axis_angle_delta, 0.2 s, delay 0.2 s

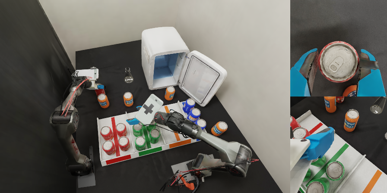R 251 41 210, 48 61 -62, 80 -60 3, 88. L 546 317 83, 51 -1 -86, 0 -100 1, 58. Camera -131 -11 971, 56 -2 -83, -1 -100 2

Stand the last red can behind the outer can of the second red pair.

right position: 0.1 0.0 0.5; rotation: 0.90 -0.29 -0.33 1.0; gripper: 8.9
left position: 0.4 0.4 3.2; rotation: 0.11 -0.97 0.19 2.6; gripper: 2.8
